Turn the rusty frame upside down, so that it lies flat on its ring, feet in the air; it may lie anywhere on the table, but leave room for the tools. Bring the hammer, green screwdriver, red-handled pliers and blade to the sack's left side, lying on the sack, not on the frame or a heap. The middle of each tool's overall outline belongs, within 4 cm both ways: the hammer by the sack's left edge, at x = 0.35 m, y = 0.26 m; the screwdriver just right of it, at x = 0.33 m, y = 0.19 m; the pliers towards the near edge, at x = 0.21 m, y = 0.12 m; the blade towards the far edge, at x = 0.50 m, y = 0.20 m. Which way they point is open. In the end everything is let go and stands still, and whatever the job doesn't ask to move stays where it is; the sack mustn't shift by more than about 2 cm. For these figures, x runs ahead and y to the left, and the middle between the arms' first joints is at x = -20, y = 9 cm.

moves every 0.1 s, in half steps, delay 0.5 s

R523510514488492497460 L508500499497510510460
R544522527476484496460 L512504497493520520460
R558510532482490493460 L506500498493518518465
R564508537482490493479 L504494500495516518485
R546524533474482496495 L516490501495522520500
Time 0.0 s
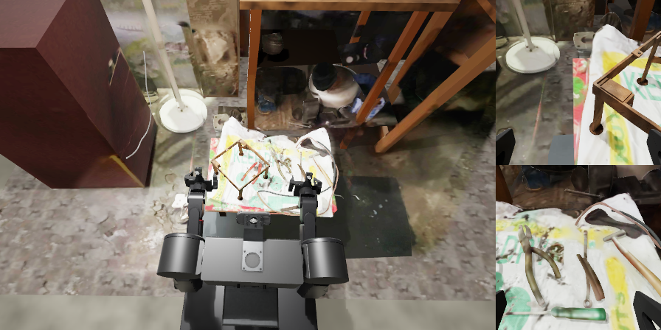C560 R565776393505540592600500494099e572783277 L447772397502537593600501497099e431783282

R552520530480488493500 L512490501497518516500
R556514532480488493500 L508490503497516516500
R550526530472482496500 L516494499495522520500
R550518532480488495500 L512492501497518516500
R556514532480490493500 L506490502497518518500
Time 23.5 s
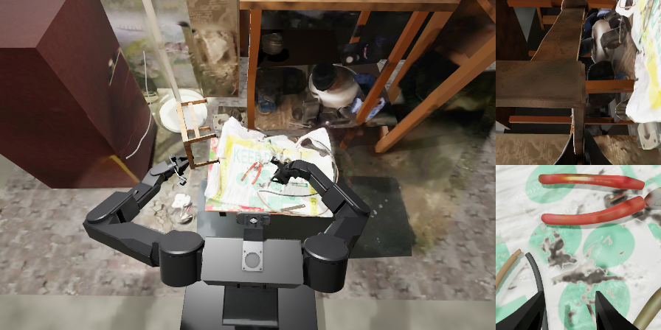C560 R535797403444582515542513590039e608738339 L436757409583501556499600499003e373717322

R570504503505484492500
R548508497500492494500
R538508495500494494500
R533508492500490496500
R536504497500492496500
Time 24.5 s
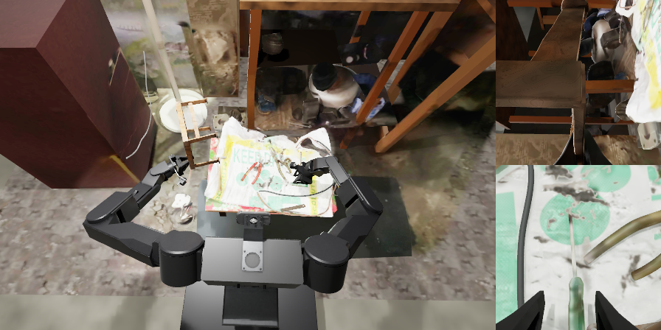C560 R560798401449586506514502599039e614729338 L436757409583501556499600499003e373717322

R524504498500496496500
R518504497
R512504497
R508506495
R506506496
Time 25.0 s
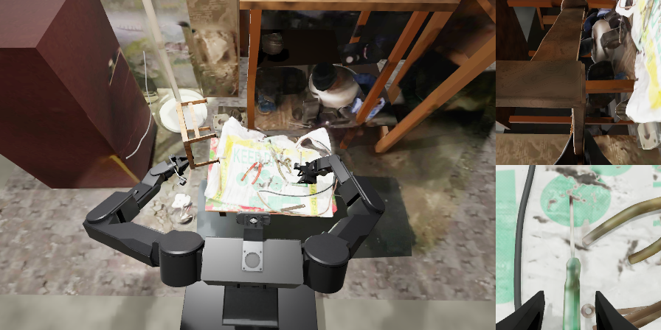C560 R565798401451587505509499600039e615727338 L436757409583501556499600499003e373717322

R506504496
R508506497
R506502496
R504502498
hold
hold
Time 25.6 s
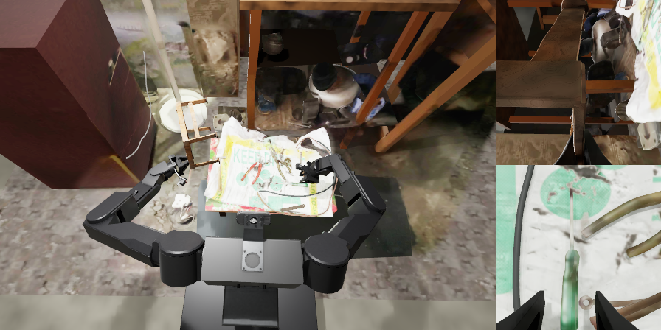C560 R566798401452587504508499600039e615726338 L436757409583501556499600499003e373717322

hold
R492522501
R486540503
R480550501
R472542494
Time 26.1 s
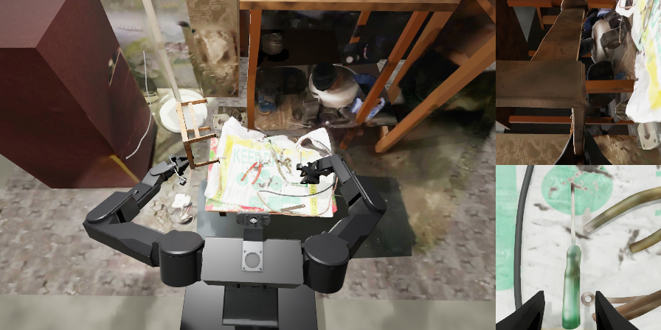C560 R567799401452588504508500600039e615727339 L436757409583501556499600499003e373717322

R483542489
R493542485
R495540488
R489534487
R489532487
R489532487
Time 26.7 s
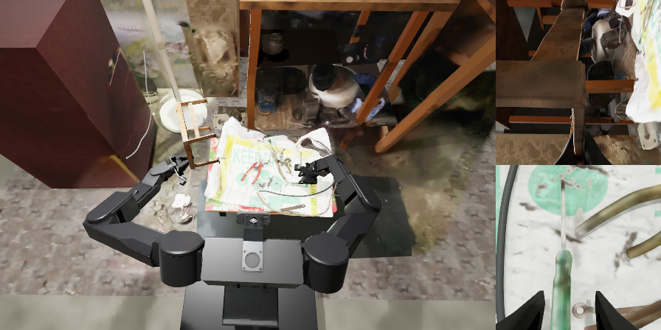C560 R566805403452588506508498600039e612728341 L436757409583501556499600499003e373717322

R491534485
R489532485
R489524487
R489520487
R489516489
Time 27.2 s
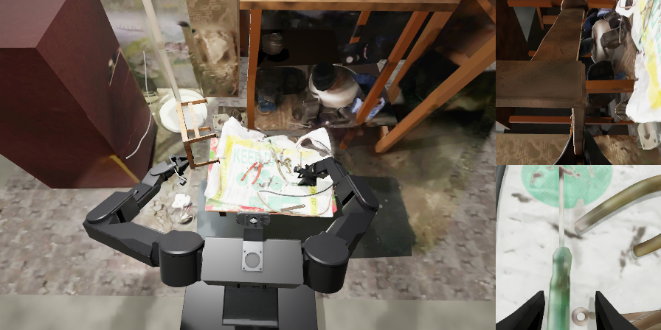C560 R566809403452588506508498600039e611729342 L436757409583501556499600499003e373717322

R491516487
R489516487
R489516487
R491512489
R494506496
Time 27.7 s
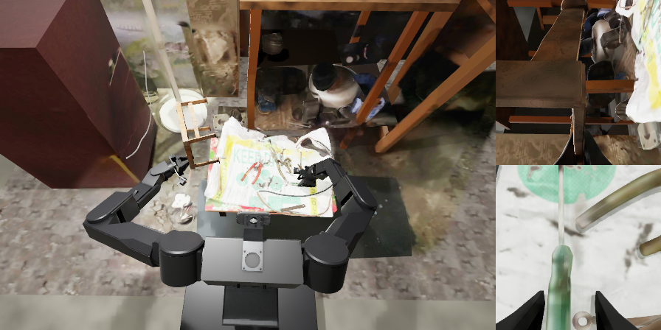C560 R566811403452588506508498600039e610730342 L436757409583501556499600499003e373717322

hold
hold
hold
R500500500500500500461
R500500500500500500461
R500500500500500500475
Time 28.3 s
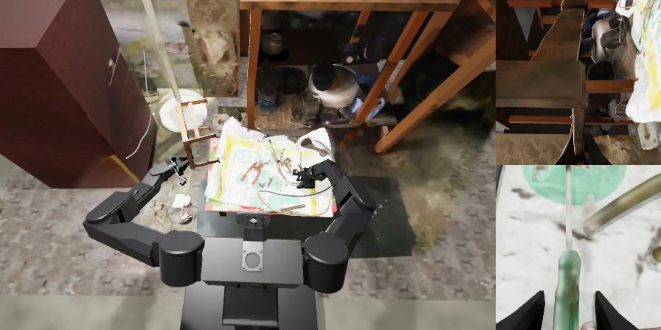C560 R565813401452588504508500600039e609731342 L436757409583501556499600499003e373717322

R500500500500500500482
R500500500500500500482
R500500500500500500482
hold
hold
hold
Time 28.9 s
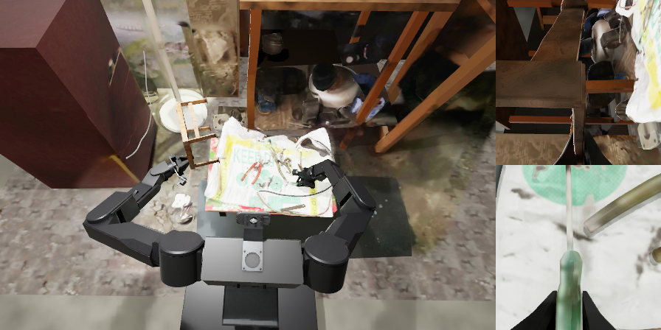C560 R565813401452588504508500600019e610731341 L436757409583501556499600499003e373717322

hold
R498464500
R498428500
R471422508502512506490
R455438517502524506490
R449462508502518506490
R436486495497518508490
R428488503495526510490
R432486503499518508490
R426484503499518510490
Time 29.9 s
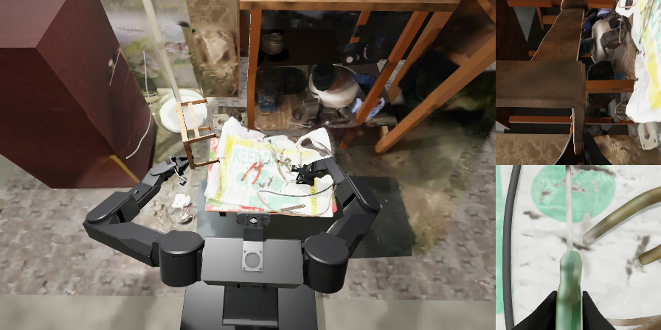C560 R561802403453588507519502598019e612731339 L436757409583501556499600499003e373717322

R425482507497526510490
R436484503499518508490
R426484499499516510490
R425484507497526510490e467546492
R434482503499518510490e469542492
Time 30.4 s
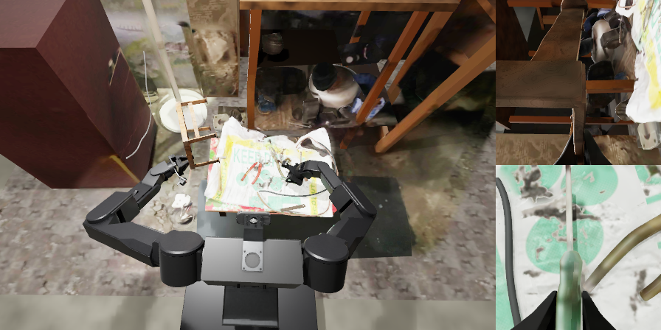C560 R547802403453587514539506592019e610738337 L436757409583501556499600499003e373717322

R424482501499518512490
R431484509499528508490
R439482508499520508490
R428482501499516510490
R431484509497528508490
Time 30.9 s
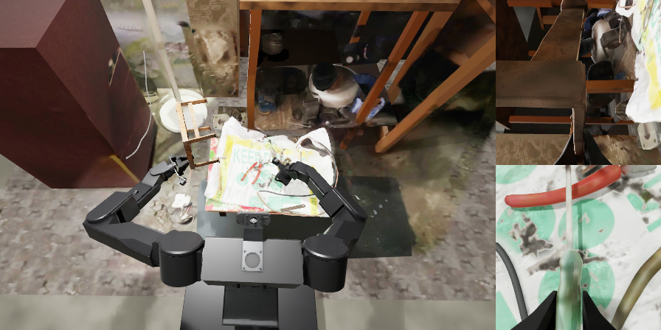C560 R531802404452585521557512582019e603746336 L436757409583501556499600499003e373717322

R440484504499520508490
R428484501499518510490
R433486509498528506490
R439486506497520508490
R428486501497518510490
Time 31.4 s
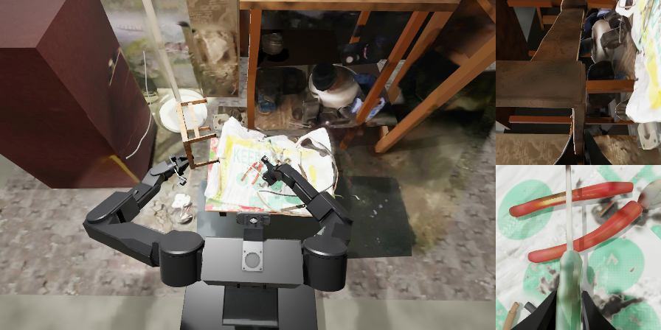C560 R518802407457585530575516564019e593755336 L436757409583501556499600499003e373717322

R437490510497528508490
R443490506497522508490
R434492503495520508490e424522497
R441496510496528506490
R447500506493524508490
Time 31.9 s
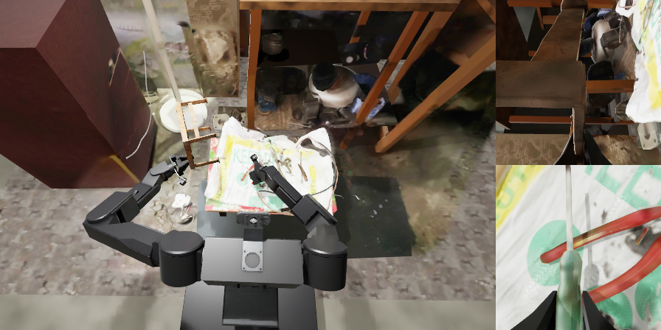C560 R502801407460584536585520548019e578762336 L436757409583501556499600499003e373717322

R438502502496520506490
R447508510496528504490
R445512506494524506490
R458520503496512506490
R486532505498506502490e485494507
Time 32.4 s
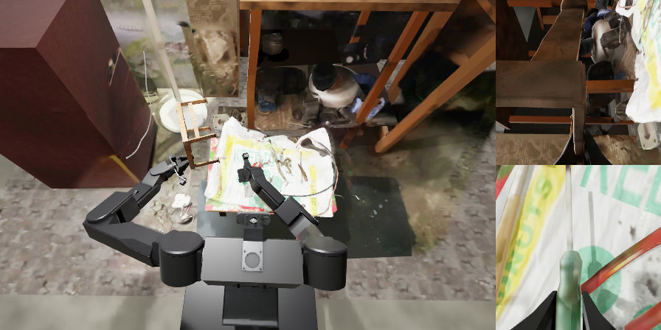C560 R486800407463583541592526529019e561766336 L436757409583501556499600499003e373717322

R506542504496506500490e499494508
R508534507
R503520508
R500514506
R494510506500502502490
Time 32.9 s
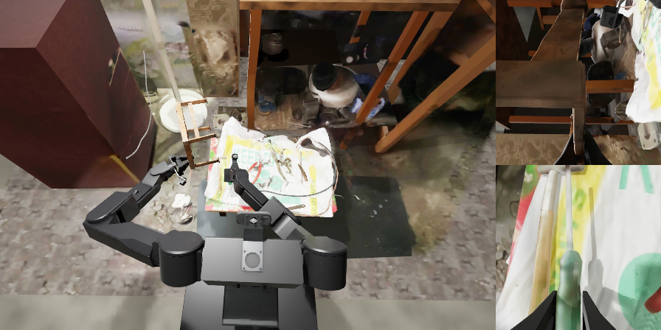C560 R474803408466583545594531513019e546766336 L436757409583501556499600499003e373717322

R490508505
R490508503e499488516
R494508504e503486518
R505500510
R513490519
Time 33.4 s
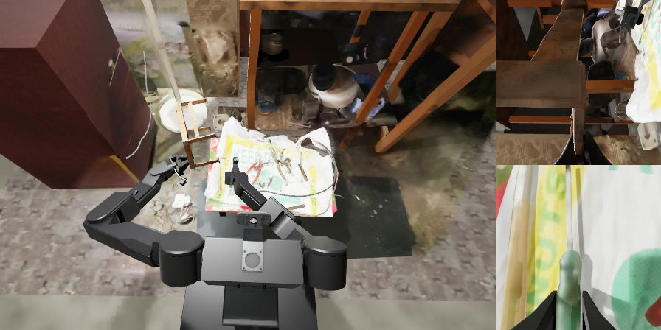C560 R475810409470584545595528512019e545766336 L436757409583501556499600499003e373717322

R513490517
R511490517
R511492517
R509492515
R506496506
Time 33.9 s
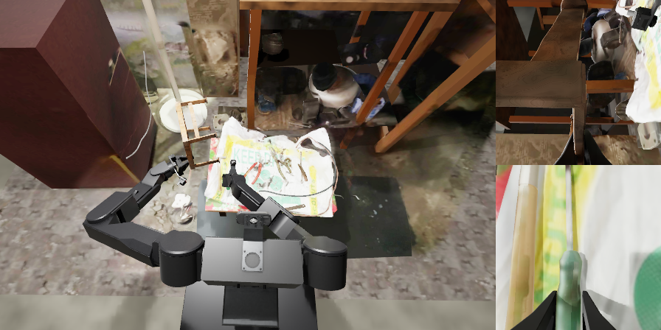C560 R472813407468584544595530512019e544765337 L436757409583501556499600499003e373717322

hold
hold
hold
hold
R500498500500502500522
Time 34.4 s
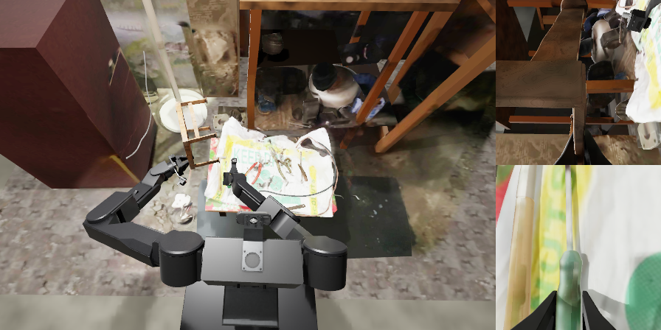C560 R473812409468584545595530512019e545765338 L436757409583501556499600499003e373717322

R500500500500502500522
R498500500500500500520
hold
hold
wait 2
R504470498
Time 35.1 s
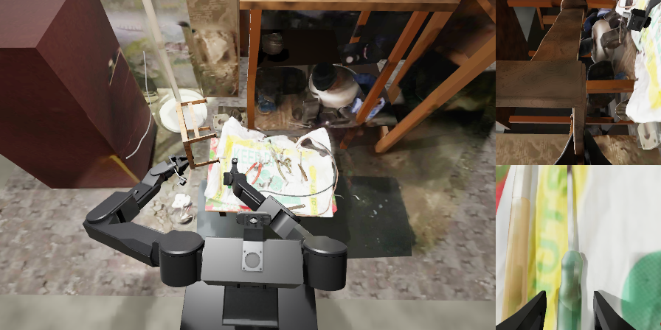C560 R474812409469584545595529511038e545765338 L436757409583501556499600499003e373717322

R510440495500500504500
R508414501504498506500
R508438505506498502500
R526456504505498512500
R550470496498498524500
R566478497496502524500e580514480
R575492495494504526500e578518470
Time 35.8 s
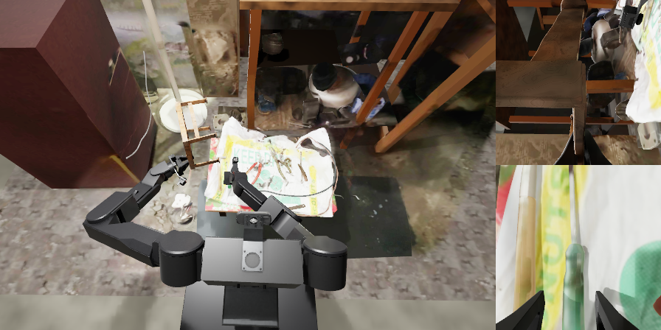C560 R475804407468585542594532509039e549765338 L436757409583501556499600499003e373717322

R565488491494498530500
R553492492494500524500
R558498496497504518500 L528506498500504500497
R549494491494500524500 L558514498500506500497
R557494490494500526500 L585518496500510498497
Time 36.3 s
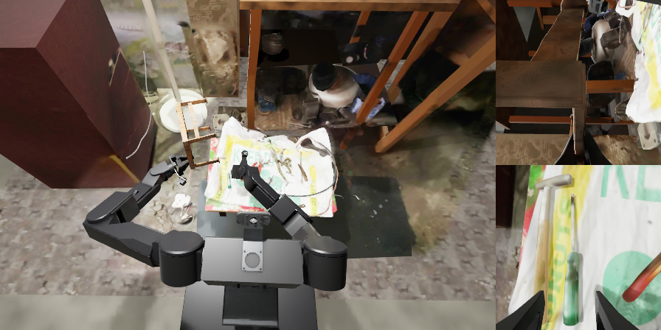C560 R485795409453578542588547512039e561765337 L436757409583501556499600499003e373717322

R550506496495504514500 L571510491500512496497
R548506495495504514500 L567506491500512496497
R543496489494498522500 L564510497500508500497
R561496492494500524500 L580514498500510500497
R554510498493504512500e522512468 L569508491500512498497
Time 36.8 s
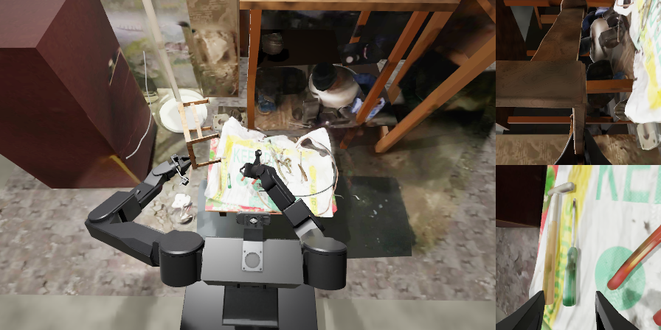C560 R496790409436566539575566512039e572768331 L442759410583502555499600499003e374719324

R548510495493504514500e514512469 L567508491500510496497
R541500491494500522500 L565510495500508498497
R557504492492502524500 L581516496500510498497
R552516496491504511500 L565512493500510500497
R552516498491504511500 L560512496500508500497
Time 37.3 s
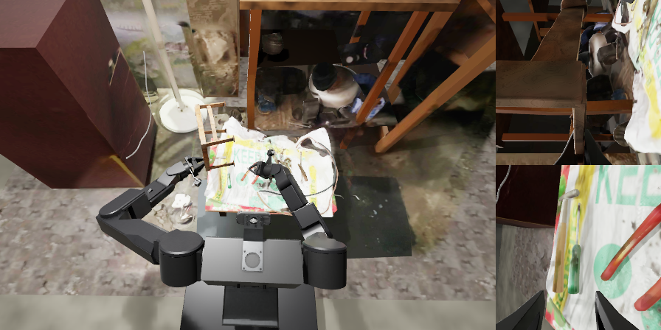C560 R508787409427557538564576510039e580769325 L457762409587501549500600499003e380724330

R549504491492500522500 L558512500500506500497e529528518
R565506495492502524500 L578514500500510498497e540536525
R554520496491504511500 L565508495500508496497
R548518495491504511500 L557518490498508498497
R547504491492500522500 L555526494498506502497
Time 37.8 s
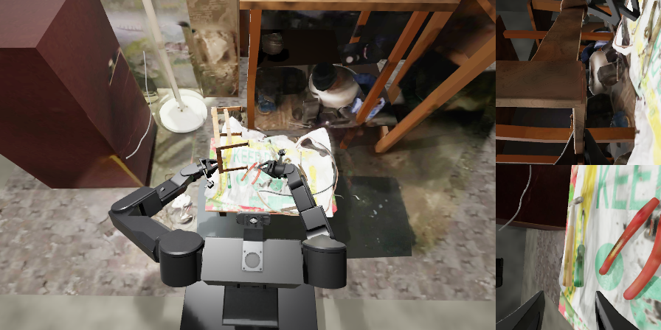C560 R515783409417544535549586510039e585770320 L470765408590501544499600499003e386729336

R565504495492502524500 L577532493498508502497
R552518496491504511500 L565520487496510498497
R548518495491504511500 L563514488498510498497
R547506491490500521500 L560516498500506500497
R560508496490504521500 L570522499500508502497
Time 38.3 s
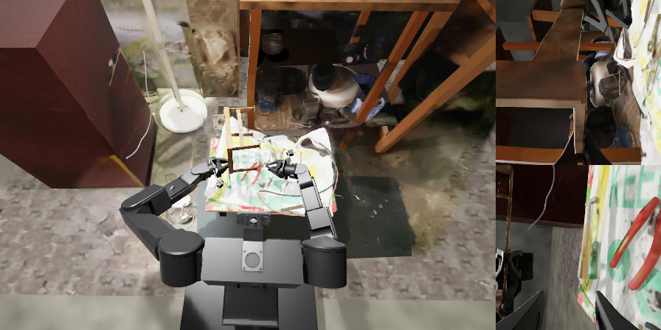C560 R524778409409528532532594508039e588770318 L483767410591501541499600500003e393734340

R550514498493504512500 L565512493500510500497
R540514495493502512500 L555506492500508500497
R532508494493500514500 L540506501
R534508496495504510500e523492494 L538510501500504500497
R530506498495504508500e526488496 L541508493500508500497
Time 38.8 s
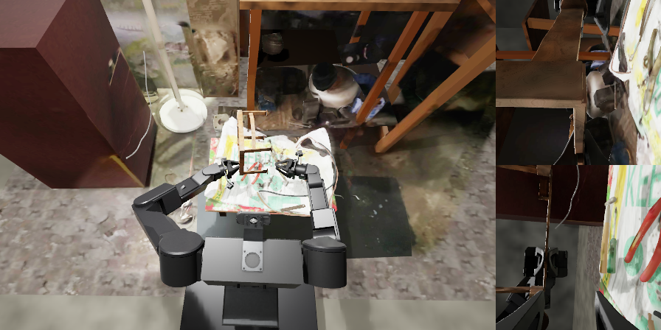C560 R536776409406514531516599504039e590770316 L497772409593501535499600499003e401738345

R527514492494500502500 L537506493502506500497
R516512495496498506500 L529504494e520512503
R510508495498498506500 L526502496
R514506499496502506500 L524502498498502498497
R514500501e518488501 L527508492
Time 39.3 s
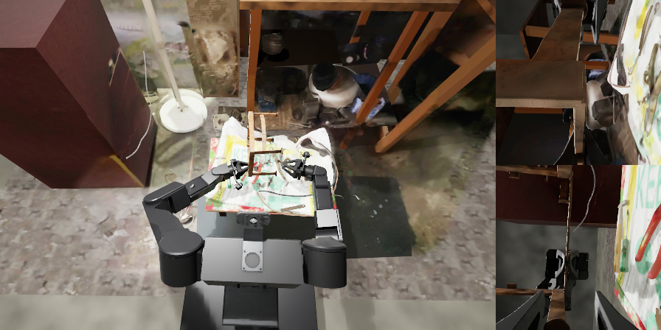C560 R543775409405505532506600502039e592769315 L507774409595501532500600498003e408741348

R516500501500500506500e520488501 L527510492498504498497
R514510497 L521506491
R508508501 L515506491
R500506498 L511504491
R500506498 L509504491
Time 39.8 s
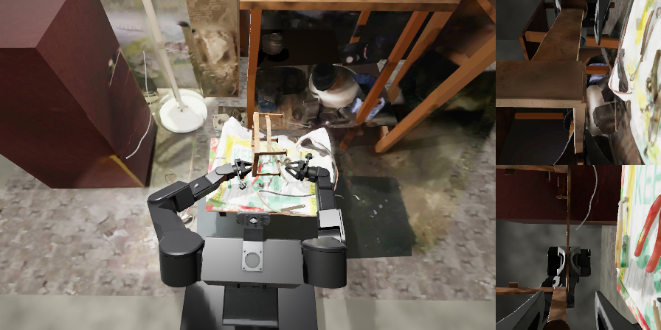C560 R545775408405499531499600501039e595768315 L511774409595501530499600500003e411742349

R500506498 L511504491
R500504498 L511504491
L509504491
L507506492
L504506494
L502504496
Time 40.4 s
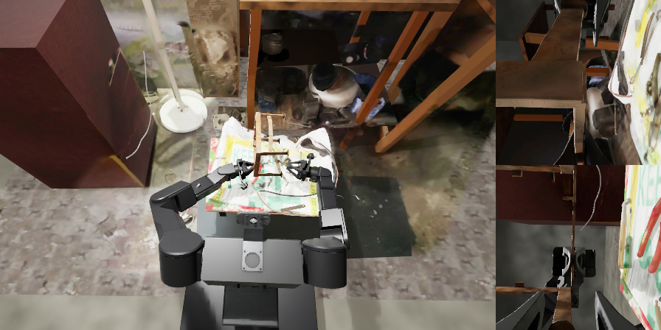C560 R547776408405499531500600500039e597766315 L512775409596501530499600500003e413743350

L502502498
hold
hold
hold
R472502504
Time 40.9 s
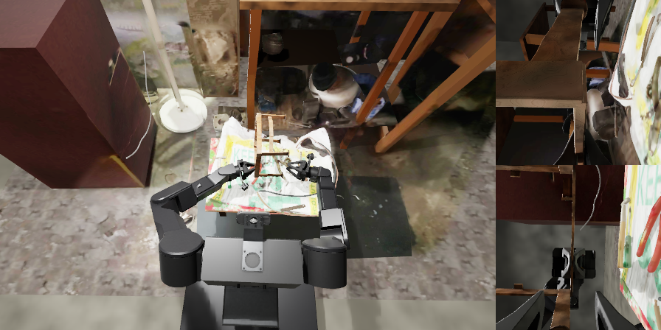C560 R547776408405500531500600500039e596767315 L513775408596500529500600499003e413743350

R441502508
R423500509
R409494511
R412490518
R422488520
R422488522
R422494522
R426496521
